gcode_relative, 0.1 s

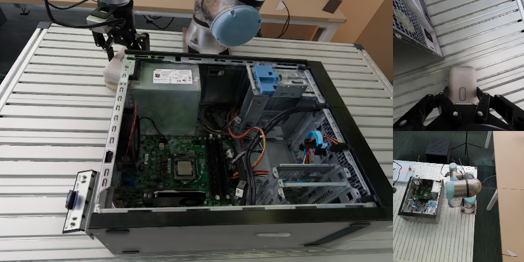R 188 -247 55, 0 0 -100, -33 -94 0, 76. Camera 735 -123 484, -59 11 -80, 5 99 10

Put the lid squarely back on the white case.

G91 G1 X-0.4 Y-0.1 Z-2.4 A0.0 B0.0 C0.0 S65.3
